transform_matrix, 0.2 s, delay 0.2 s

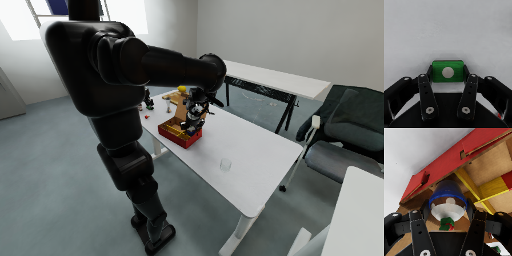R 374 -33 56, 24 38 -89, -88 48 -3, 60. L 370 465 15, 19 1 -98, 4 -100 0, 54. Camera -128 -590 602, 55 60 -58, 74 -67 1
right matrix: -0.413 -0.879 0.238 0.374 -0.791 0.476 0.385 -0.033 -0.452 -0.029 -0.892 0.056; gripper: 0.060
left matrix: 0.981 0.044 0.189 0.370 0.044 -0.999 0.008 0.465 0.189 0.000 -0.982 0.015; gripper: 0.054

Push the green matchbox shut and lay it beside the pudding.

right matrix: -0.421 -0.877 0.232 0.372 -0.787 0.481 0.387 -0.032 -0.450 -0.020 -0.893 0.052; gripper: 0.019
left matrix: 0.981 0.044 0.187 0.368 0.043 -0.999 0.010 0.466 0.187 -0.002 -0.982 0.014; gripper: 0.013
